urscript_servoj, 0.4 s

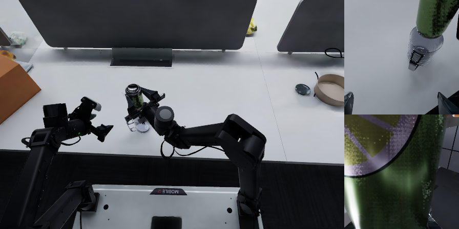R joints 58 107 58 58 15 176, 343 126 251, 75 65 12, -66 75 1, 58. L joints 8 48 45 -43 30 29, 257 251 182, 64 -41 -65, -52 -85 1, 88. Camera -139 -45 833, 55 4 -83, 3 -100 -3
servoj([1.0190, 1.8705, 1.0195, 1.0180, 0.2658, 3.0798]) # right
rq_move(88) # right
servoj([0.1322, 0.8411, 0.7845, -0.7518, 0.5171, 0.4980]) # left
rq_move(0) # left

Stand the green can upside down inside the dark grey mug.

servoj([1.0168, 1.9496, 0.9758, 1.1372, 0.2625, 3.0797]) # right
rq_move(121) # right
